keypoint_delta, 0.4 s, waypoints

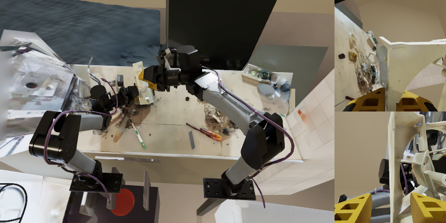R -80 535 489, -96 24 13, 27 93 26, 37. L -106 663 543, 86 1 51, 16 -96 -25, 5. Camera 877, 1 84 55, 100 -1 0

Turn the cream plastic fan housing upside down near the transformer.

R491500506504510510499490504 L500500500499504501501495499
